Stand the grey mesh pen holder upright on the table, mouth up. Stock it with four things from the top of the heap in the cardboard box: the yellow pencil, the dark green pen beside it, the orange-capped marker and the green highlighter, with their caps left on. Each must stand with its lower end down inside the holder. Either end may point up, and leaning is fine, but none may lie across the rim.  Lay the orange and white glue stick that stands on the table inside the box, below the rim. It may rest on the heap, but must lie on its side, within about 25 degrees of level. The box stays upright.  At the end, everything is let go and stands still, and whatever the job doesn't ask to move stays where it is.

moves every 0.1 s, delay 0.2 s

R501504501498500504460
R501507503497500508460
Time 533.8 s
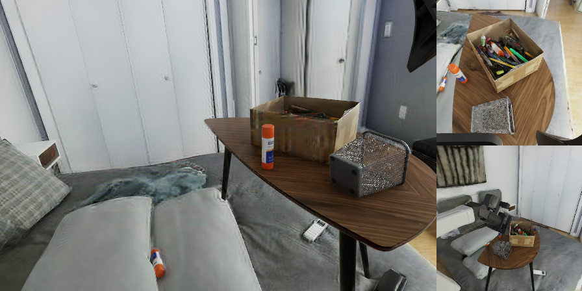C523 R584518364474565572595502532074

R501514504494499515473
R501521505492498520495
R498528503489497523512
R495530502488495525500
R491530503488494527500
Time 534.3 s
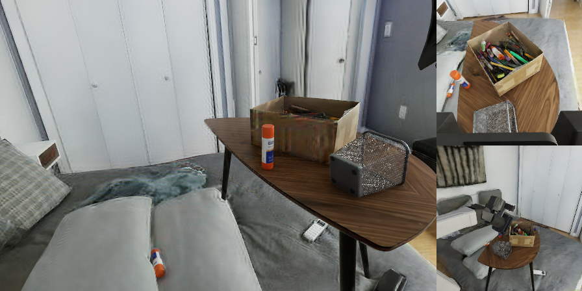C523 R588521366467562571594518529034

R491529503488494528500
R491528503488494528500
R492525503489495528500
R493524503489495528500
R493523502490495528500
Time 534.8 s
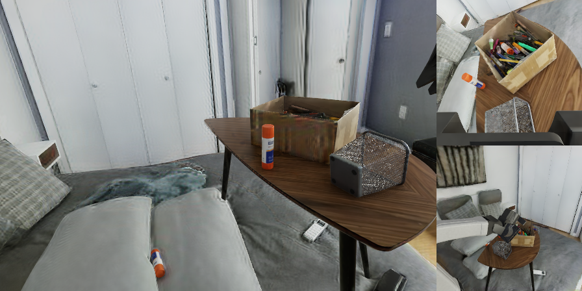C523 R588530369447557562583549527034

R494523503490495528500
R495522502490495528500
R496521502490495529500
R497520502490496529500
R496520502490496529500
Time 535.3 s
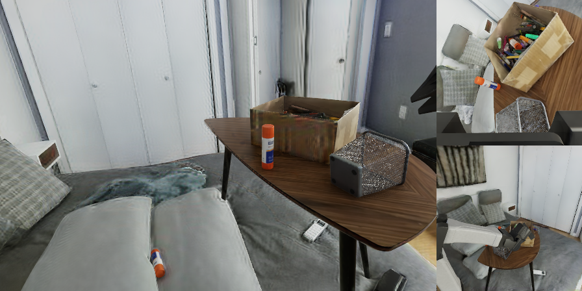C523 R589538372429544556563575521034

R496519502490496528500
R496512500493496521500
R495510498496497515500
R494508497498497511500
R494511497497498509500
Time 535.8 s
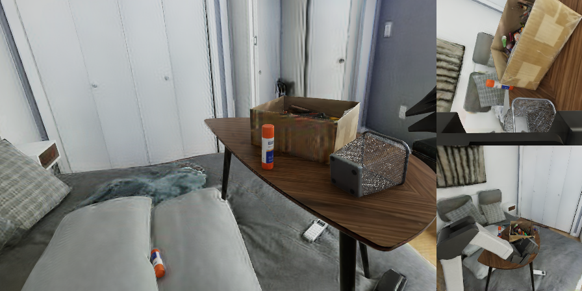C523 R588545374419528551540591513034

R494515496495498507500
R494516495495498507500
R494515495495499506500
R493516494495498506500
R493515494495498505500
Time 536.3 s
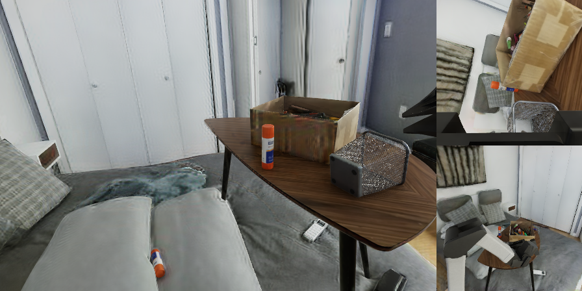C523 R588547375417522551534593514034

R494513494495498505500
R495511493495498504500
R496510492495498503500
R496510492495498503500
R496510491495498503500
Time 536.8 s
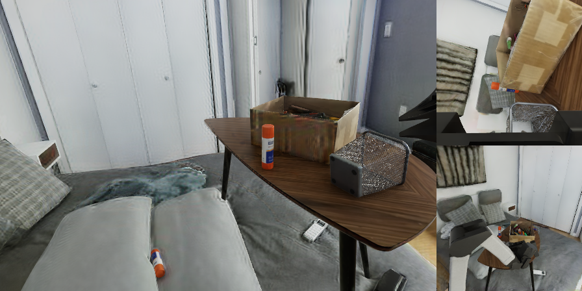C523 R587548376416520551531594514034

R496511491495498502500
R497510492495499502500
R498506495496499501500
R499503497
hold
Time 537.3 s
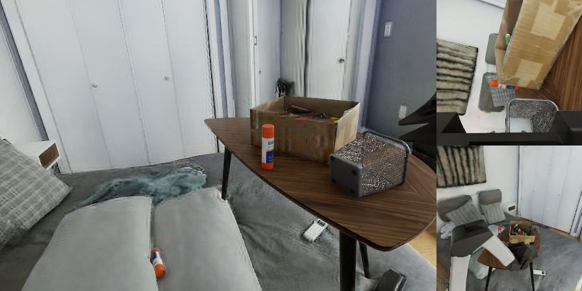C523 R586551374415520549529595511034

hold
R490503500499499500500
R483505501500498500500
R481506501
R484506504501499499500
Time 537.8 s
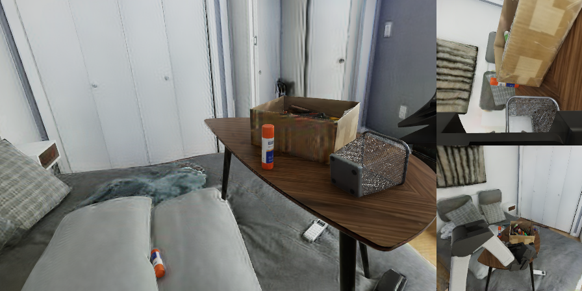C523 R582551373413520545528596510034

R489504506
R492503508503502499500
R493502509503502499500
R493502508503502499500
R494502507502502499500
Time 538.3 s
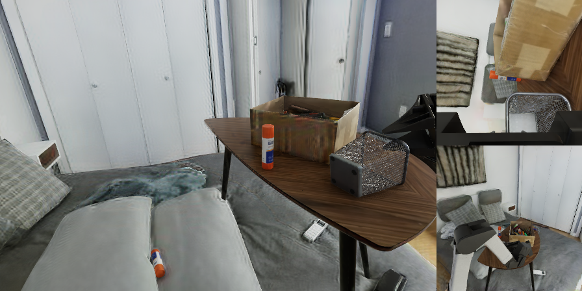C523 R577553372412520542527596511034

R493501507503502499500
R495501507503502499500
R498501507502503498500
R500500507502503498500
R502500507502503499500
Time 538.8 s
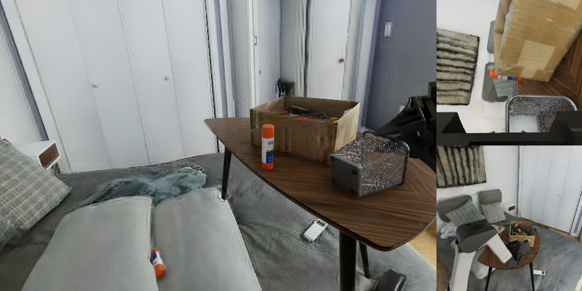C523 R573554372411520541526596511034

R502499506502503499500
R502499506502503499500
R502499506502503499500
R502499505502503499500
R501499504
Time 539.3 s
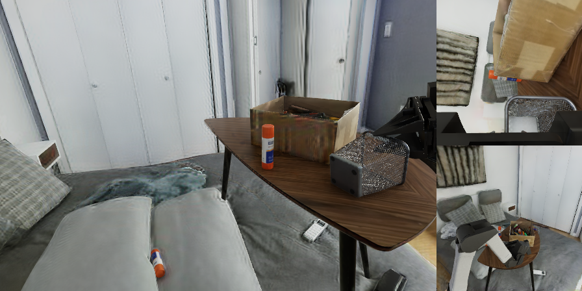C523 R574554373412520542527596511034

R501500502
hold
hold
hold
hold
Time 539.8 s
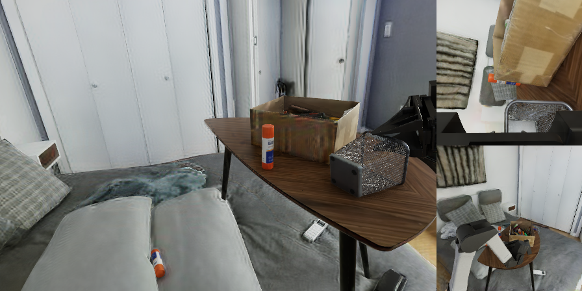C523 R574554374413520544528595512034

hold
R500499500500499500466
R500499500500499500466
R500499500500499500478
hold
hold
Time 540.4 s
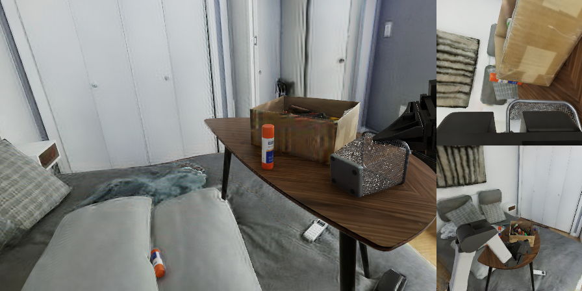C523 R574554374412519544527595513003

hold
R500493497503499496497
R499485495505498492497
R498478491510496487497
R497470489515494483497
R496471489518493481497
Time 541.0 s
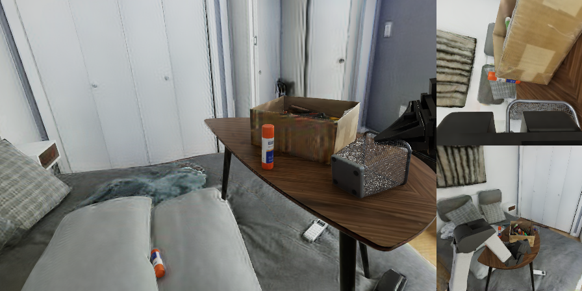C523 R574552372413524543533593514003

R497476488518493480497
R497484486517493479497
R498488485516493479497
R498490486517493479497
R499489488518493479497
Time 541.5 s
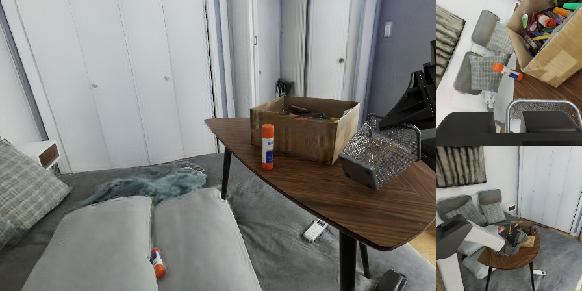C523 R572545367417538541553575538003

R499489490519493479497
R500489492520493479497
R500490493521493480497
R500491494521493480497
R500492495521493480497
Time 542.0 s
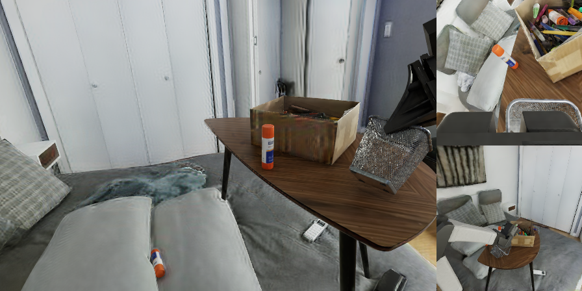C523 R571545361423550540564554555003

R500495494521494480497
R501499493521494480497
R502502493520495480497
R503506493520495480497
R503507494520495480497
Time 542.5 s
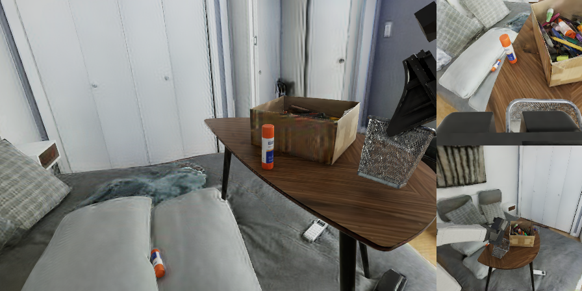C523 R570545356432559544566522572003

R503508496519496482497
R502507500518497485497
R502506505516498489497
R501502509515499494497
R499498512513500497497
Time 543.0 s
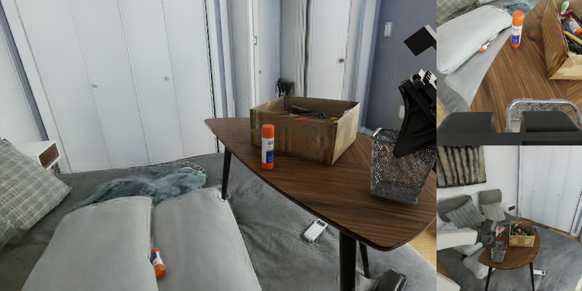C523 R570553350444568547561496579003

R498494512512501500497
R496495510509501501497
R497497509508501502497
R497500507506500502497
R497502506505500502497
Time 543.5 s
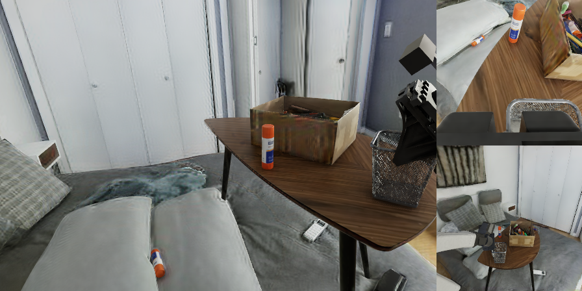C523 R571555351447567552560487579003

R497502504504500502497
R498501503503501502497
R498501502
R498501502
R498501501
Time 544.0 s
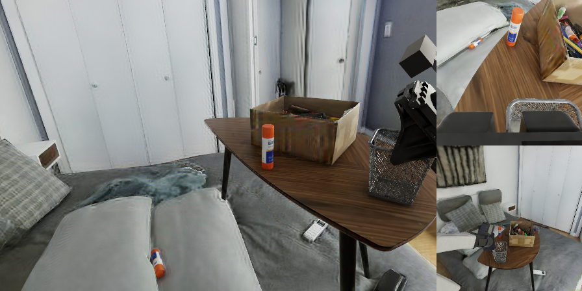C523 R571555352446565554560485579003

R498501501
R498501501
hold
hold
hold
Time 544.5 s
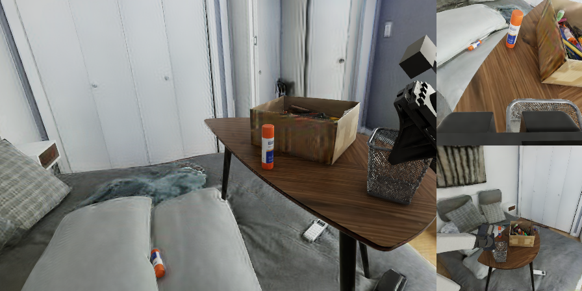C523 R570555353445563555560484578003

hold
R500501499499500500524
R500501499499500500524
R500501499499500500521
hold
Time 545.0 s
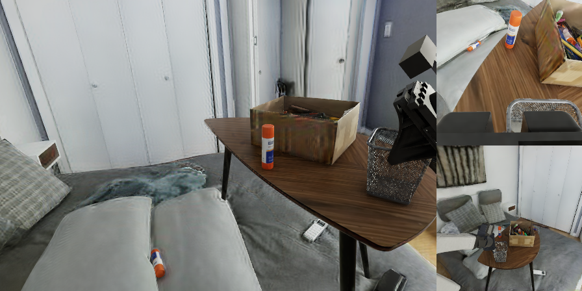C523 R570555353446563555561484578026

hold
hold
hold
hold
R502486497
R504473494
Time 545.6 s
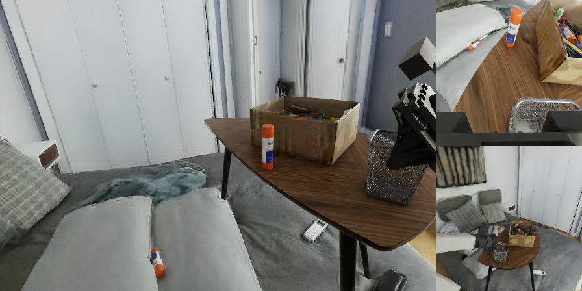C523 R570556353446564555561485578027

R506453499501497499488
R506436505502496498488
R503448521501492496500
R503471530498489493507
R502497534493487489500
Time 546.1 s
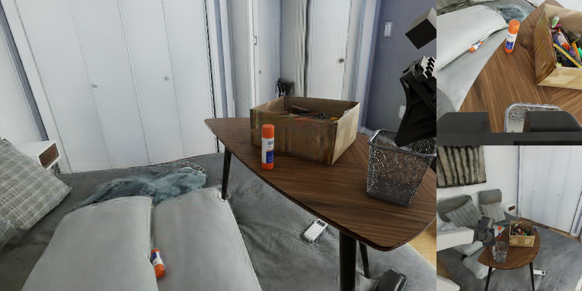C523 R571538357445564554558482579016

R502507533491486488500
R500501534494485489500
R499491538497485491500
R498489541498485491500
R499492541497485491500
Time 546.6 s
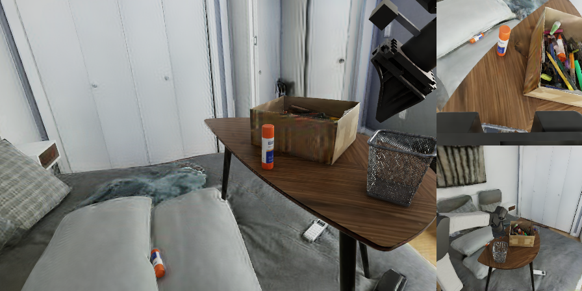C523 R570539374449576539544484588016

R500495536497486491500
R503498522497489493500
R504498515497490494500
R503497513497491495500
R502496517498492496500
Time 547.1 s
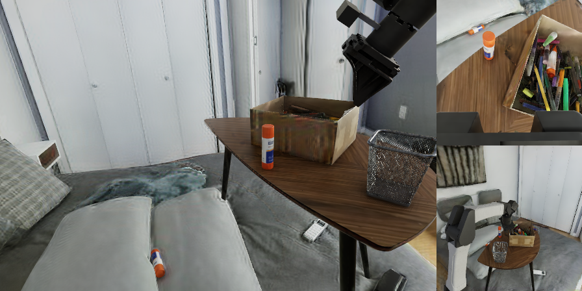C523 R569538386452582531532484593016

R502497516498494496500
R503498511498495497500
R503498509498495497500
R504498509499496498500
R504498510499496498500
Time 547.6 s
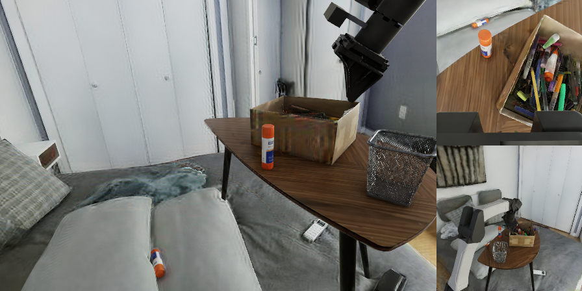C523 R568538393453585525524485596016

R504498510499497498500
R504498510500497498500
R504499506500497499500
R505499503
R504499503
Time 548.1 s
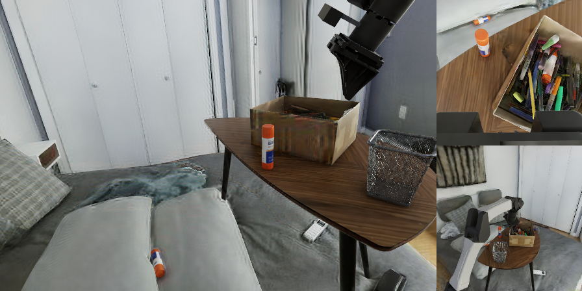C523 R568537396455586522521486597016

R503498505
R502498506
R502498506
R502498505
R501498504
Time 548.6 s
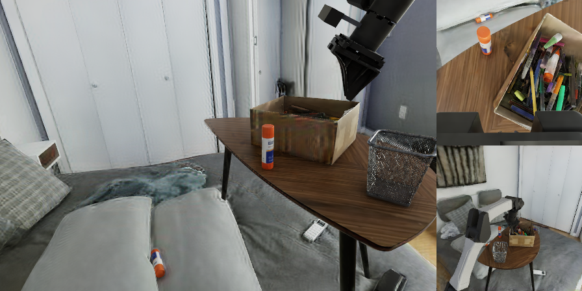C523 R569537396455587521520487597016

R499499502
hold
hold
hold
R493504510500500501500
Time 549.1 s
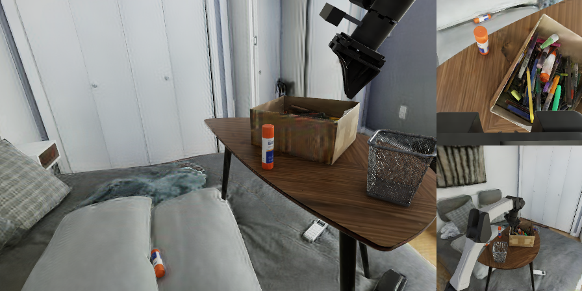C523 R570537397455586522520486597016

R487508519501501503500
R482515529502501504500
R481522530501501504500
R483517526502501504500
R485520524502501503500
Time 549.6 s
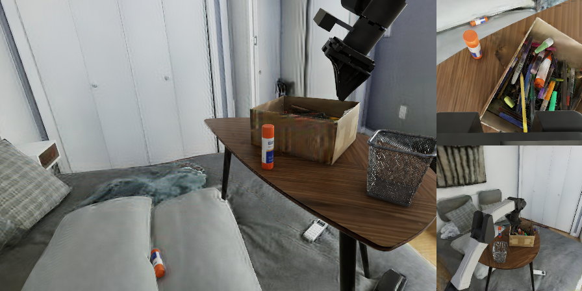C523 R566541404452585523520485597016

R487521520502501503500
R488515518503501503500
R489517515502501502500
R490515514502501502500
R491512513503501502500
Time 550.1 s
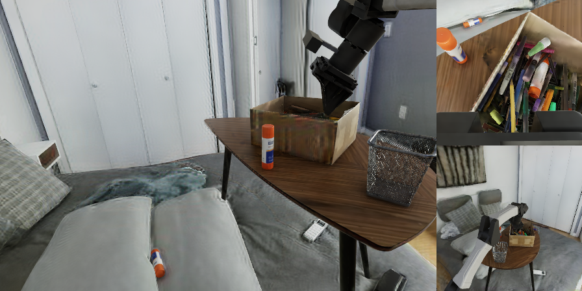C523 R563551411451584523521486597016

R492511510
R493510508502501501500
R493511505
R494507504
R494509504500501500500
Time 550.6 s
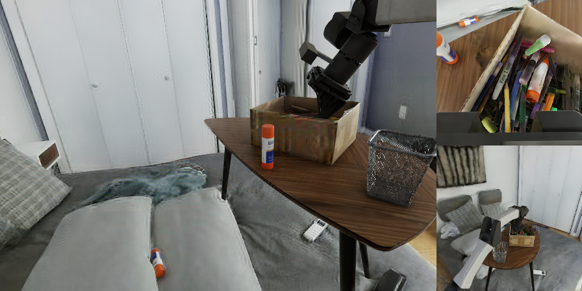C523 R562556414450583524521485597016

R495512502
R495514502498501500500
R495512502
R495508502
R495504501
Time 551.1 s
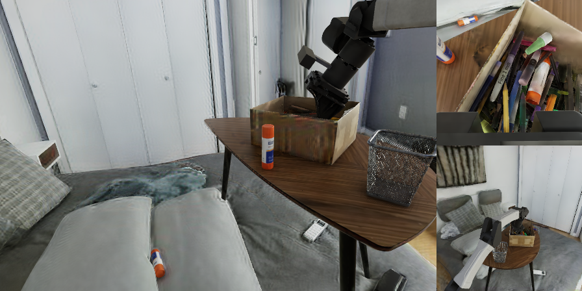C523 R562559415451584523521485597016

R495504501
R495504501
R496504501
R496504501
R496504500
R497504500
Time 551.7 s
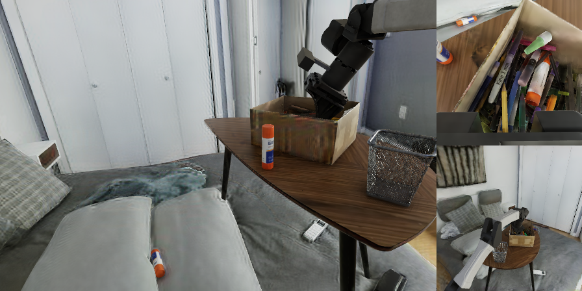C523 R562559415450583524522485596016

R498504499
R498504499
R498504499
R498504499499499499484
R498504499499499499484
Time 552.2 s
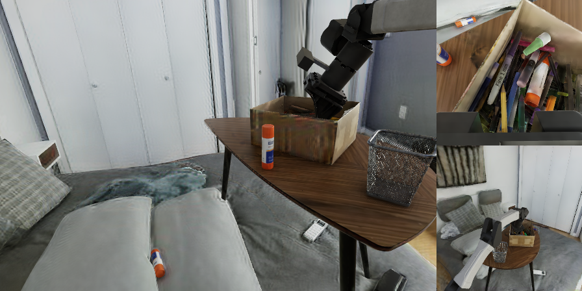C523 R561559415450583524522485596016

R500503501500499499494
R504503500499500499495
R504503500499500499495
R497490503503500500495
R491478506507500502495
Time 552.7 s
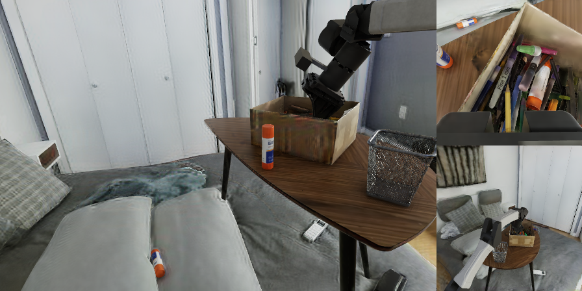C523 R560559415450583524522485597005

R490456504510503504495
R491434502513505506495
R498428493509512507495
R503429495509512506495
R507430492506517507495
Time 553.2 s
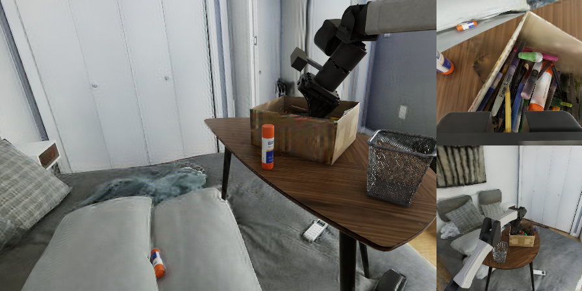C523 R557557414449582526524485596005

R508440489501521507495
R509449480496524506495
R510455476493526506495
R511457471490527505495
R512459469490527505495
